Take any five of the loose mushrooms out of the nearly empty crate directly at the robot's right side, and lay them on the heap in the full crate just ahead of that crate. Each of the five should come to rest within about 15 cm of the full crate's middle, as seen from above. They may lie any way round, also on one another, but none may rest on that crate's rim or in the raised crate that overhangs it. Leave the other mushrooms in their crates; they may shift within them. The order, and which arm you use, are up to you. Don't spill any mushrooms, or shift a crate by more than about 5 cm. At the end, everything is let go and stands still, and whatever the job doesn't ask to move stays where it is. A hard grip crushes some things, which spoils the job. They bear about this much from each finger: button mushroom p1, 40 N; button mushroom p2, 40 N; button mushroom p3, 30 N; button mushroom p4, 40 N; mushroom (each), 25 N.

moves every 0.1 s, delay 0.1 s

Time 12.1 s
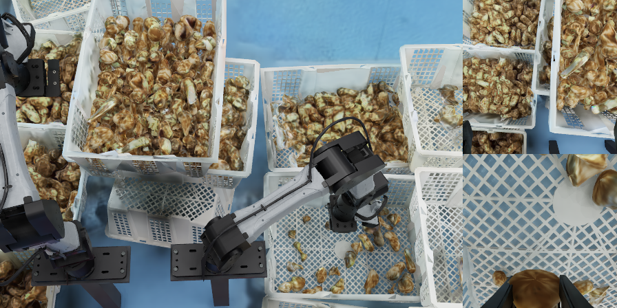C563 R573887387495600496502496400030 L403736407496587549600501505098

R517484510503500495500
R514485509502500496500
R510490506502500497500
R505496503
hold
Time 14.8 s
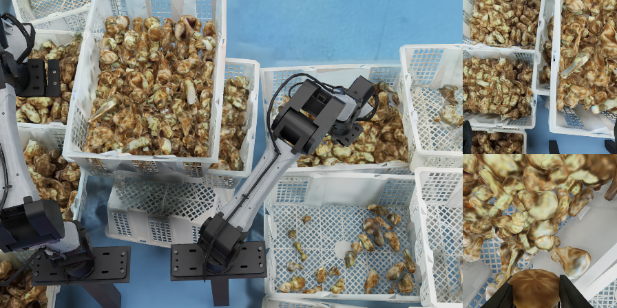C563 R574853441515597520573503432030 L403736407496587549600501505098

R494548527498482495500
R496550525499482494500
R496551519498484495500
R496552514497485495500
R496549510498487495500
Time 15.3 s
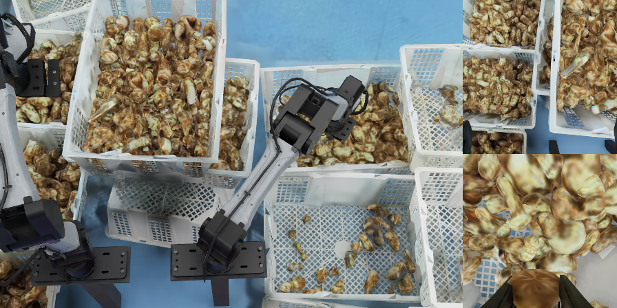C563 R574867451517596524585498448030 L403736407496587549600501505098

R496545507498489496500
R494535504497491497500
R495532503497493498500
R494530503498494498500
R493531500497495499500
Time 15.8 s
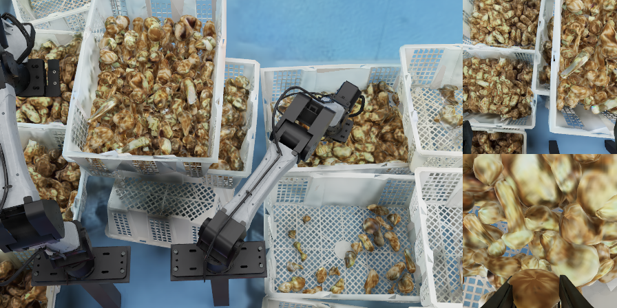C563 R575876455519595527590494457030 L403736407496587549600501505098

R491532497496497500500
R491531497497497500500
R490529496497498501500
R490526496497498501500
R490526496497498501500
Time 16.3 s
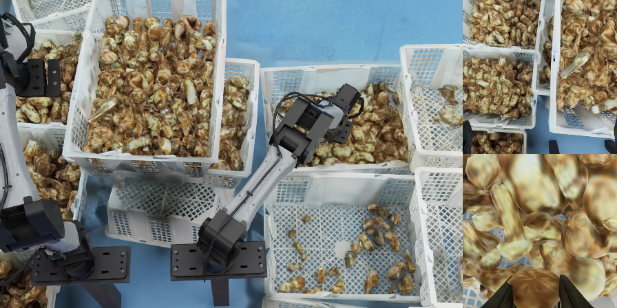C563 R576881457519594527591494459030 L403736407496587549600501505098

R490527496496498501500
R489526495496498501500
R488525494496498501500
R488522494497498501500
R489521494497498501500
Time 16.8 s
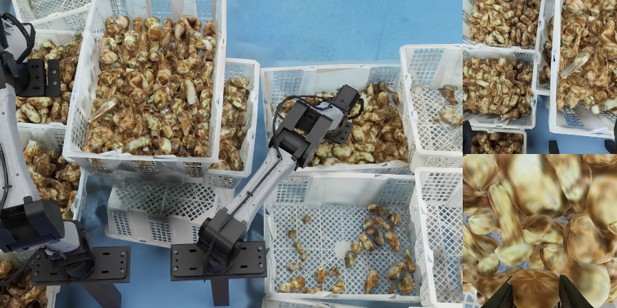C563 R576882457519594527591494459030 L403736407496587549600501505098

R489520494497498501500
R489520494497498501500
R491518495497499501500
R494511497
R499503499
